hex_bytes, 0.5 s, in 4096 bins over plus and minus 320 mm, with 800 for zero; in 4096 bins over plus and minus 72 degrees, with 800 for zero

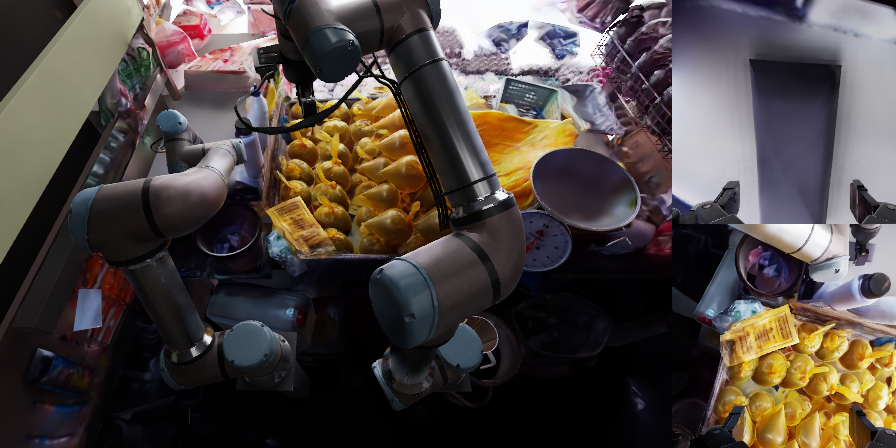R -83 509 618, -5 98 19, -22 -20 96, 82. L -506 917 841, -8 93 37, -98 0 -21, 87. Camera 1177, -2 85 52, 100 3 0

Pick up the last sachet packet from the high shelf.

8008008008008008000EE8037FF82C80080080000F
